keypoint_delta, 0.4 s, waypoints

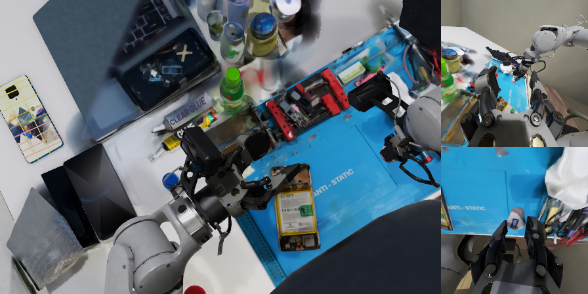R 317 909 200, 0 100 0, 83 0 56, 37. L 88 744 158, 79 -8 61, 51 -48 -72, 64. Camera 953, 0 98 22, 100 0 0

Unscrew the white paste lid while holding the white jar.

R502502499486500490513500508 L500500500502497497498502504
